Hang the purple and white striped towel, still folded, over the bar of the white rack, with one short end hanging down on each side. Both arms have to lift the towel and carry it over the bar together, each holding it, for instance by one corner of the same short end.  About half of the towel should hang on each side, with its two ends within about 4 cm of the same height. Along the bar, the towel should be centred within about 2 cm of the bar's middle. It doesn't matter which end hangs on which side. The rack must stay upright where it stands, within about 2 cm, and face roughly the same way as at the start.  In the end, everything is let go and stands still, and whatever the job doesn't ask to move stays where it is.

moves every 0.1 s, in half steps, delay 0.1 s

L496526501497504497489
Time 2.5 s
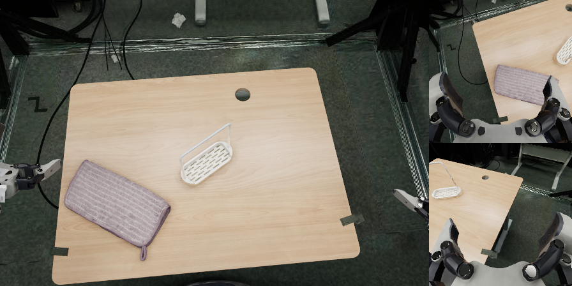C566 R603662305454525585588500547126e590685198 L410656314517560579598501478126e392662198

L492550500496506493489
L485570500493506491476
L484574501493508491481e497494474
L485572500493508490489e494492479
L485576498492508492480
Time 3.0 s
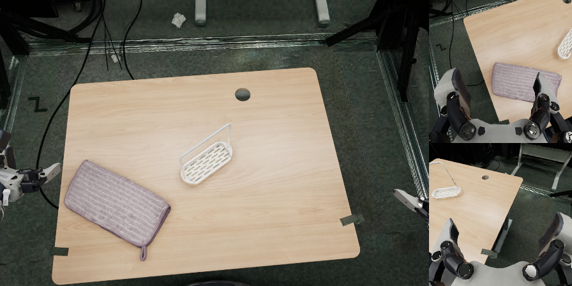C566 R603662305454525585588500547126e590685198 L408668314526560576596495472099e394662195

L485576500492508492482
L487574499491508490489
L487574499493508490480
L488572501495508491481
L488566501493506491489
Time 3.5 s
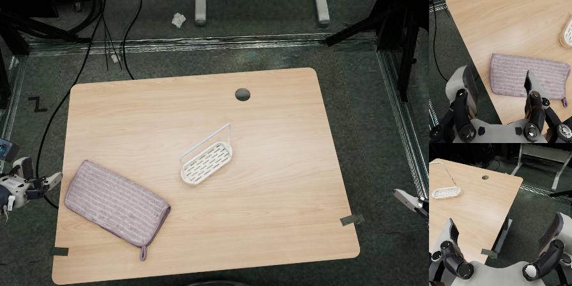C566 R603662305454525585588500547126e590685198 L404687314536562569592486464069e394663194

L492540502495502495500
L495530504496502495482
L497530503499506496482
L496534501498504494489
L496526501
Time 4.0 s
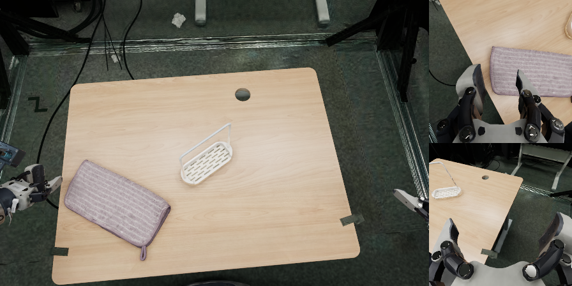C566 R603662305454525585588500547126e590685198 L402697314542563566590481461047e394663196

L498522501497502497500
L499516502
L499514502
L499512502499502498500
L501512502
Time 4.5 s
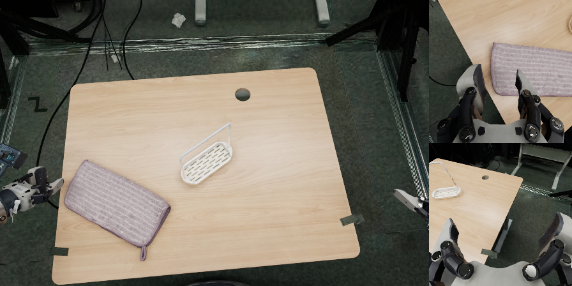C566 R603662305454525585588500547126e590685198 L401702314544563564589479460046e395664197

L499512502499502498500
L500510500
L500504500
hold
hold
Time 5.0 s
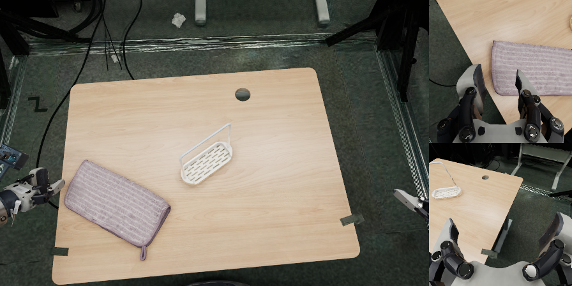C566 R603662305454525585588500547126e590685198 L401704315545563563589478459046e395664198

hold
L502530501499504498500
L502554501
L500552500498502499500
L502538501
L501532504e493494506
L502532501e490492503
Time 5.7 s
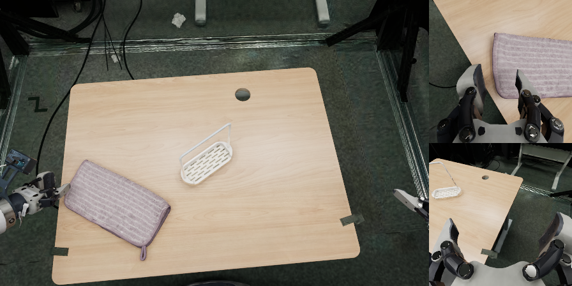C566 R603662305454525585588500547126e590685198 L402714315547562562587477457046e397665200

L497524497
L498518499
L498514501
L500516500e490490503
L501510502e485486500
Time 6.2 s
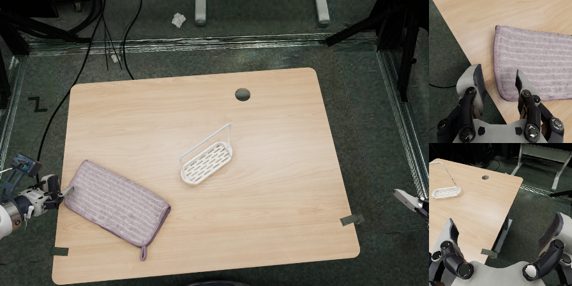C566 R603662305454525585588500547126e590685198 L402719315547563562587477457046e396665201

L498510499
L498508501
L498508499500500500483
L498506501500500500483
L500506500500500500474e488488501
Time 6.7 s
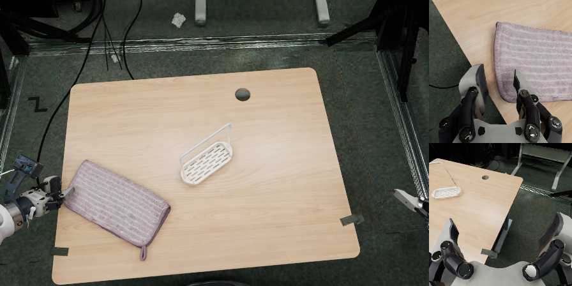C566 R603662305454525585588500547126e590685198 L401721315547563562587477457035e394663201

L500504500500500500482e484486501
L497506497499500502476
L498502499500500500485
L498500501500500500492
L498502501500500500492
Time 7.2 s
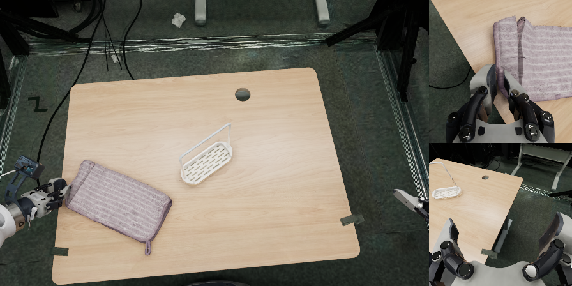C566 R603662305454525585588500547126e590685198 L402722315547563562587477457008e393662201

L498500501500500500492e490490501
Le490490501
hold
hold
hold
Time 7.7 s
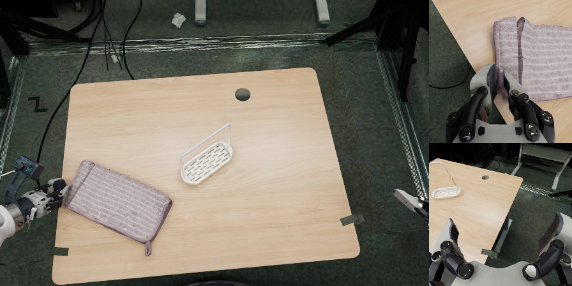C566 R603662305454525585588500547126e590685198 L401722315547563562587477457008e392661201

R474498510501494496495 L501490498
R447496519502488493495 L505478495
R430490524506484490489e520490496 L507470494
R427490523506482490491e529486492 L507468494
R424500519501482489495 L507468494501500502492
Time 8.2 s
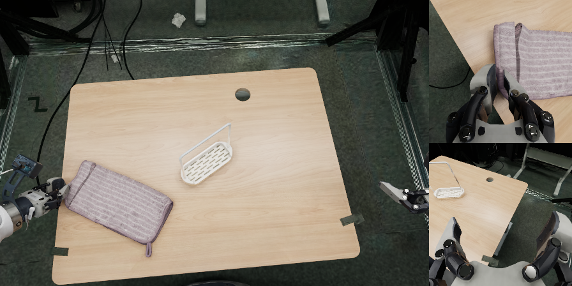C566 R593660309449526582584494554117e591685199 L402718314547563562587476457008e390659199

R452500514500488494500 L505480496
R450492514503488495492e520490505 L510472499503502503492
R438494517504486491492e523490508 L516460498504506505492
R424500517503482489494 L521448500504508507492e479476491
R451496512503488495500 L513468501502506506492
